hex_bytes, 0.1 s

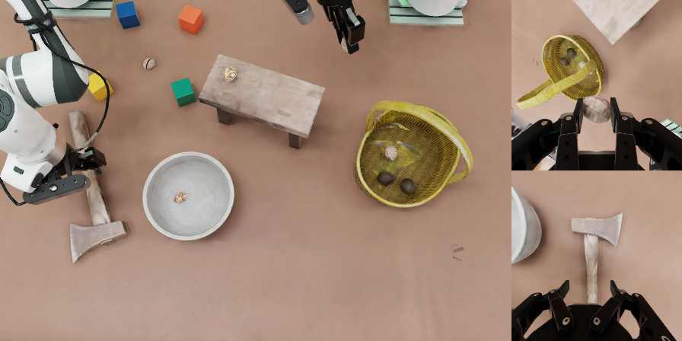R -416 944 294, 0 100 0, -95 0 -32, 88. L 178 712 497, 34 91 -24, -34 36 87, 35. Camera 1033, -1 95 31, 100 1 0

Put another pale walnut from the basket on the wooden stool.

8008008008008008000008D88537DE7AC917808FFF
